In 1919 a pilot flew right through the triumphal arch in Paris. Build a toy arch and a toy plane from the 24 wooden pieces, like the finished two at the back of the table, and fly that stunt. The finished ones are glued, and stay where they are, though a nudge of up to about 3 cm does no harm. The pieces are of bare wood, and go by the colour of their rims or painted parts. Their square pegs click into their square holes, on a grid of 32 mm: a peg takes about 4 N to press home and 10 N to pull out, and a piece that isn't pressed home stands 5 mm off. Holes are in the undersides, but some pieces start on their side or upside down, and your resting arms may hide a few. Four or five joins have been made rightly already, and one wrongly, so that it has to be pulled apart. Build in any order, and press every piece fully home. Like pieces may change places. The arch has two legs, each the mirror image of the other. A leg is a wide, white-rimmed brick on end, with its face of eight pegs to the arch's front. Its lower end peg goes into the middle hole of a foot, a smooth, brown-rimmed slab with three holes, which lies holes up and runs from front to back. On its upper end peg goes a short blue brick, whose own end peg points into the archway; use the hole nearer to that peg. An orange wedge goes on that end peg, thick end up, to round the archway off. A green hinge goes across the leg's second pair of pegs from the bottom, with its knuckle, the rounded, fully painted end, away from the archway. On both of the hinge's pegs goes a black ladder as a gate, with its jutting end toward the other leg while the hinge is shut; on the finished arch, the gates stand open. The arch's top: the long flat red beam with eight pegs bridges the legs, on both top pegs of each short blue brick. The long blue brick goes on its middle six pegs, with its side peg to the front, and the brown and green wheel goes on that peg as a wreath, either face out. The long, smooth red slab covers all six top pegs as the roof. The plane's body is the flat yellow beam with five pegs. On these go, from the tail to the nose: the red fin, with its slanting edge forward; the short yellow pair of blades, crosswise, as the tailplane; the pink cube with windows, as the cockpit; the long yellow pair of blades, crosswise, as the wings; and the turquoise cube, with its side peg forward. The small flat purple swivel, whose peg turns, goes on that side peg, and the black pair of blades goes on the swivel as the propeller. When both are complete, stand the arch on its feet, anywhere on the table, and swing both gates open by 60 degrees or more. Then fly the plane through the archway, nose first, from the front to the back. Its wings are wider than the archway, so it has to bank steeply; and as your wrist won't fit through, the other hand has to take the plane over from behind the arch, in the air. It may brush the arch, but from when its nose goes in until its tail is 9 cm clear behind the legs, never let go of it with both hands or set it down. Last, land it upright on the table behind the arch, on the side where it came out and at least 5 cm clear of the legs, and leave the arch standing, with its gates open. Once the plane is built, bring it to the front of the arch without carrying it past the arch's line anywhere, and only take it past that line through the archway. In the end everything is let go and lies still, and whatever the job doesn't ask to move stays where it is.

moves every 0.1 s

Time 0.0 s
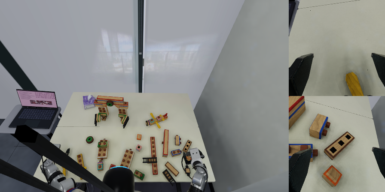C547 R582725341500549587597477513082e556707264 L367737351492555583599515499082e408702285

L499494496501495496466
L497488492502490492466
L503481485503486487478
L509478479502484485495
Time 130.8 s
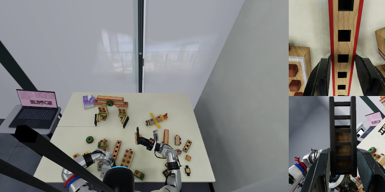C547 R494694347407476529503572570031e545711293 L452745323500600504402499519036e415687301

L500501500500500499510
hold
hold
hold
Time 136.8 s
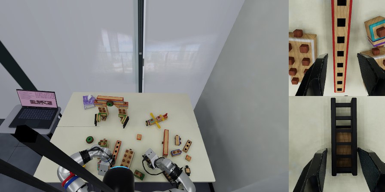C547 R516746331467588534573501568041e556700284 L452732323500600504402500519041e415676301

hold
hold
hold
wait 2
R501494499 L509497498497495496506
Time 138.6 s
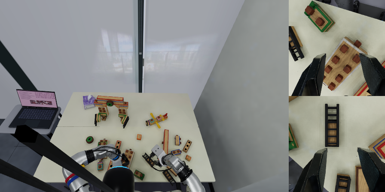C547 R525727329467588533572501569041e561684280 L477728318538591484411532468047e419678304

R502499502 L522495497486483491500
R502500501 L521495497486483492500
R502500501 L520497497486483493500
L519498497485483494500
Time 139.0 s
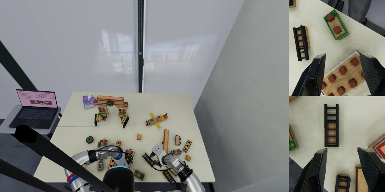C547 R525726329467588534572501569041e561684280 L484727317549584479422532446047e420680306

L517500497484483495500
L516500496484484496500
L515502496484484497500
L514503496484484498500
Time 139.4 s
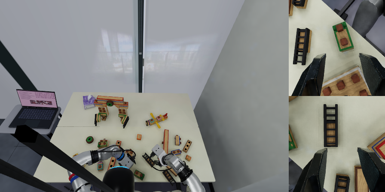C547 R525726329467588534573501569041e561684280 L489728315556578473435522428047e422682307

L513506495483484499500
L512508495483484500500e504514502
L508505496489489500500e502512501
L506504498493493500500
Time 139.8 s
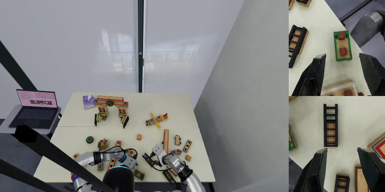C547 R525726329467588534573501569041e561684279 L492732313560574470447509416047e424686308

L504503499495495500500
L505506497494496500500
L504506497495496500500
L504506497495496500500
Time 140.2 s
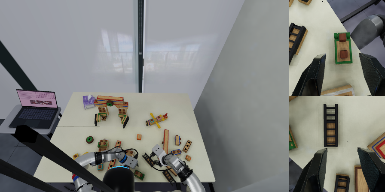C547 R525726329467588534573501569041e561684279 L494734313561573469451504413047e425688309

L504506497495496500500
L504506497495496500500
L503503498497497500500
L501501499
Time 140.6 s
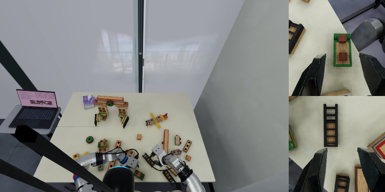C547 R525726329467588534573501569041e561684279 L495736312562572468455500411047e426689309

hold
L501499498
L501499498
L501499498
hold
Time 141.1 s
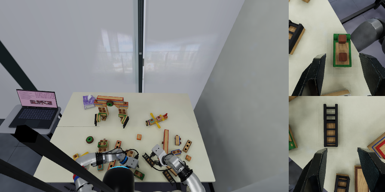C547 R525726329467588534573501569041e561684279 L495736312562572468455499411047e426690309

hold
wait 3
L504509498
L507516496501501499500
L507519497
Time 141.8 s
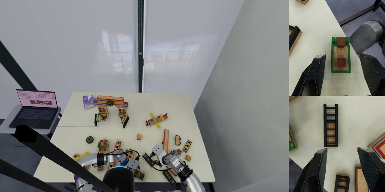C547 R525726329467588534573501569041e561684279 L497738310563570467454499411047e427692309

L505518499
L504516499
L503514499
L502511500
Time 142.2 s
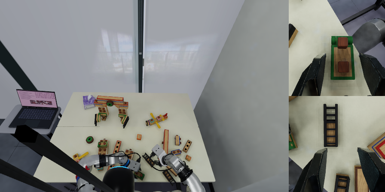C547 R525726329467588534573501569041e561684279 L498743309563570467454499411047e428695309

L501508500
L502508500
L502509499
L503510499
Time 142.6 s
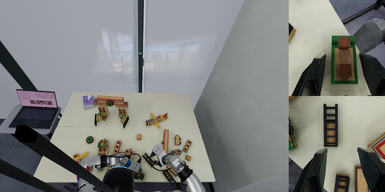C547 R525726329467588534573501569041e561684279 L499745309563570468455500411047e429696309

L501508499
L500505500501500500460
L499503500501500500460
L499502500501501501466
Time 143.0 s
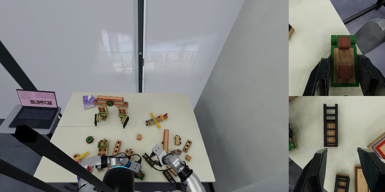C547 R525726329467588534573501569041e561684279 L500746309564570468455500411031e430697309

L499502500501501501470
L499502500501501501470
L499502500501500501470
L499502500
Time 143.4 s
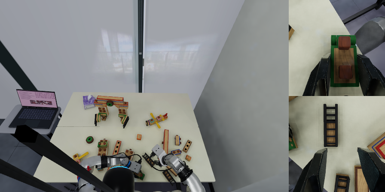C547 R525726329467588534573501569041e561684279 L500746309563570468454500411031e430697309

hold
hold
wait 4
L499496500
L500490500
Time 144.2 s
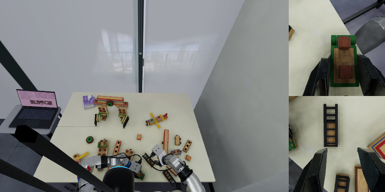C547 R525726329467588534573501569041e561684279 L500746309563572469454501411031e430696309

L499482500
L500474500
L497463505496500498490
L491459511494499500490
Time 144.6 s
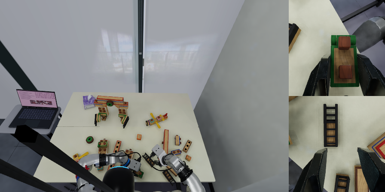C547 R525726329467588534573501569041e561684279 L498741310561573470455500411031e429693310

L486464521493496499490
L484471528494494498490
L484477530495493497490
L484479533498493496490
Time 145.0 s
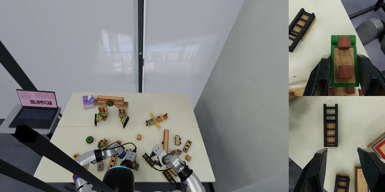C547 R525726329467588534573501569041e561684279 L490732320561573469462492408031e425687309

L484483533500494495490
L485485532502494494490
L489488524503496495490
L491494519503497496490
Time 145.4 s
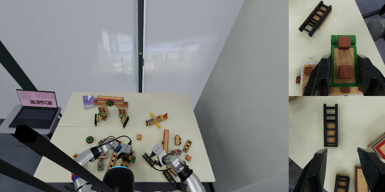C547 R525726329467588534573501569041e561684279 L485730329565571473469493405031e424687308

L492499515503498497490
L493501515503498497490
L495500512503499497490
L496499510503500497490
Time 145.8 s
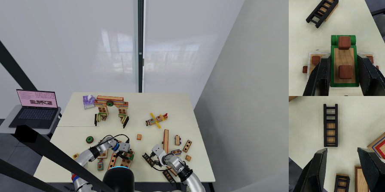C547 R525726329467588534573501569041e561684279 L482732333566571476471495404031e424688308

L497498508502500497490
L498498507502500497490
L498498507502500497490
L498498507502500497490
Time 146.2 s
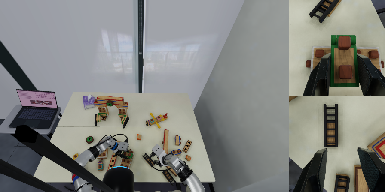C547 R525726329467588534573501569041e561684279 L480734335567571478473497404031e424689308

L499497506502500497490
L501496504
L502494502
L502494502
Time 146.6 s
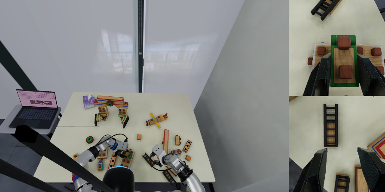C547 R525726329467588534573501569041e561684279 L480734336567571479473497404031e424690308

L502494501
L502494502
L502494501
L501496501
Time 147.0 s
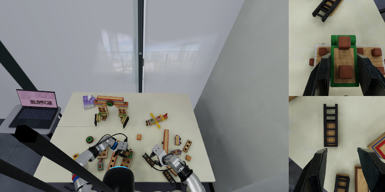C547 R525726329467588534573501569041e561684279 L480734336568571479472498404031e424690308

L501497500
L501498501
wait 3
L500502499501501500490
L500504499502501500490
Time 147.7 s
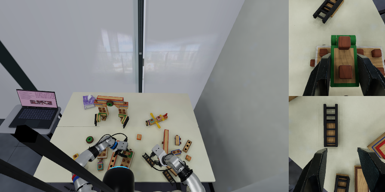C547 R525726329467588534573501569041e561684279 L480733336569570479472499404031e424689308

L500506499
L498508499
L498508499
L498507499
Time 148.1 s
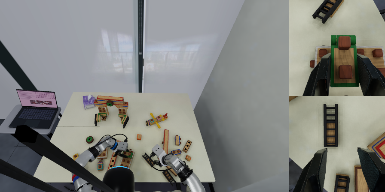C547 R525726329467588534573501569041e561684279 L480734336569569480472500404031e424690308

L498507499
L499506499
L499506499
L499505499
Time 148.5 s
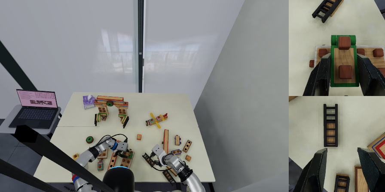C547 R525726329467588534573501569041e561684279 L480734336569570480472501404031e424690308

L499505499
L499505499
L499506499
L499504499
L499503500
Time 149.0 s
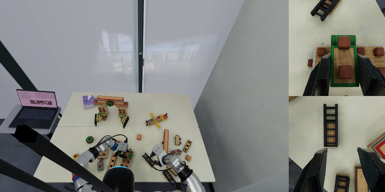C547 R525726329467588534573501569041e561684279 L480736336568570480471500404031e424691308

hold
hold
L500501499
L500502499
L500503500
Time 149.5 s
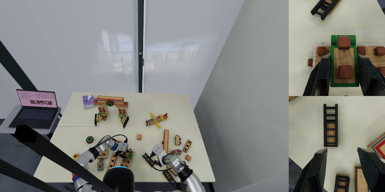C547 R525726329467588534573501569041e561684279 L480736336568570480472500404031e424691308

L500502500
hold
hold
hold
L498505500
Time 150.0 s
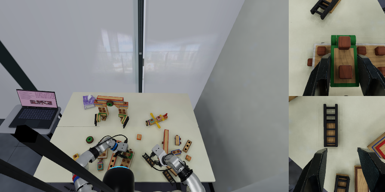C547 R525726329467588534573501569041e561684279 L480737336568570480472500404031e424691308

L497509500500499502490
L495512500499499503490
L494514498498498504490
L494513498498498504490
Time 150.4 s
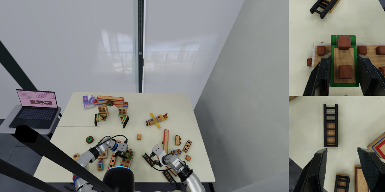C547 R525726329467588534573501569041e561684279 L480737336569570480471501404031e424692308

L494512498498498504490
L494511498498499504490
L495510498498499504490
L495510498498499503490
L497506499499499502490
L500503500500500500490
L501500499
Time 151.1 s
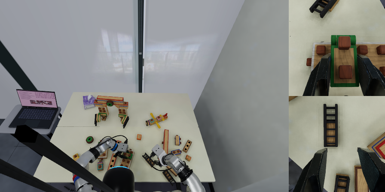C547 R525726329467588534573501569041e561684279 L480738336568570480471501404031e424692308

L501496499500500499490
L501497499
hold
hold
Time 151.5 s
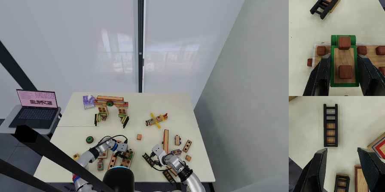C547 R525726329467588534573501569041e561684279 L480737336569570480471501404031e424692308

hold
L498505500499498502490
L496508500499498503490
L494513499498498504490
L492517497497498505490
